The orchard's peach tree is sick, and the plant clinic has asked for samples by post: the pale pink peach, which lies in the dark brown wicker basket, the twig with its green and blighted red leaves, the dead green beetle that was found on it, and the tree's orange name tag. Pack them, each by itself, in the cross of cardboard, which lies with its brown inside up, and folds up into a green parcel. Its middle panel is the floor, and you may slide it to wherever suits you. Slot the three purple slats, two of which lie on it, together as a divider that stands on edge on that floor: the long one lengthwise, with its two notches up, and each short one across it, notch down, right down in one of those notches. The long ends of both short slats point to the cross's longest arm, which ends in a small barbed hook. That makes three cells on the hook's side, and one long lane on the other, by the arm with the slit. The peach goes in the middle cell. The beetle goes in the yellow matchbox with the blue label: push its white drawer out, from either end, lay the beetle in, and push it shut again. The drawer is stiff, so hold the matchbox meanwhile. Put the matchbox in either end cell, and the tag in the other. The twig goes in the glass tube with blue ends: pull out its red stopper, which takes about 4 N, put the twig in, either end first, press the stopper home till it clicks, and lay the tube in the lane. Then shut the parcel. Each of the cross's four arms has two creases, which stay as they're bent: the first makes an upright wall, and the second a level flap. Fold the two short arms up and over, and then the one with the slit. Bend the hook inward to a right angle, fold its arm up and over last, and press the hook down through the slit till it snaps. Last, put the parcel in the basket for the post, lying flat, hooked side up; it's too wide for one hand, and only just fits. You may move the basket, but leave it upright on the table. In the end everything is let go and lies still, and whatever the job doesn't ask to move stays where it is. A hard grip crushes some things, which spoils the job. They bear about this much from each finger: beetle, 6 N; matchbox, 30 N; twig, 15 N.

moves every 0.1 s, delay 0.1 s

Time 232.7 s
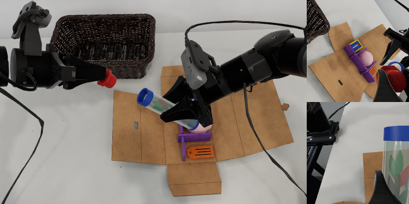C560 R499615309417552480492524597032 L473591317579553531560441446022

L520501491500499490490
L517505497502499495490
L511502500502499497490
L509502501
L509501501
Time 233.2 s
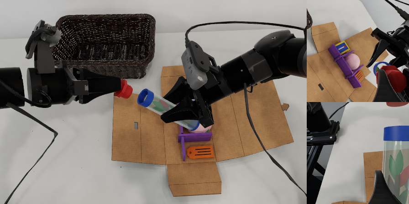C560 R499615309417552480492524597032 L479594313583545532555434448022

L509503501
L508504501
L508504501
L508505501
L508504501
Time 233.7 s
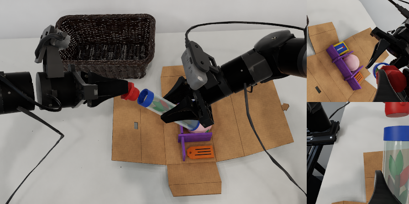C560 R499615309417552480492524597032 L482595312584545532555435448022

L505503502
L503501502
L502499502
L502499501
L502499501
